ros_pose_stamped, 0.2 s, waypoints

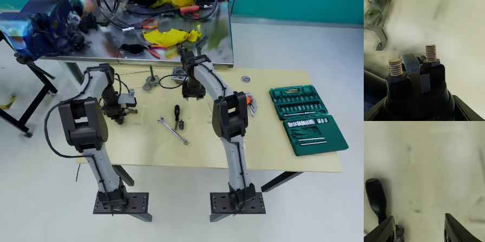R 453 -60 106, 14 3 -99, -2 -100 -4, 44. L 373 289 97, -2 4 -100, -95 -32 1, 54. Camera -119 -14 845, 51 0 -86, 0 -100 -1
right_pose: {position: {x: 0.4531, y: -0.0602, z: 0.1059}, orientation: {x: -0.997, y: 0.013, z: -0.068, w: 0.018}}
right_gripper: {position: 0.0438}
left_pose: {position: {x: 0.3733, y: 0.2888, z: 0.0970}, orientation: {x: -0.811, y: 0.584, z: 0.021, w: 0.008}}
left_gripper: {position: 0.0536}

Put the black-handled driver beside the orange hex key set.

right_pose: {position: {x: 0.4350, y: -0.0066, z: 0.0927}, orientation: {x: -0.998, y: -0.009, z: -0.063, w: 0.003}}
right_gripper: {position: 0.0448}
left_pose: {position: {x: 0.3562, y: 0.3630, z: 0.0936}, orientation: {x: -0.800, y: 0.599, z: 0.027, w: 0.009}}
left_gripper: {position: 0.0120}
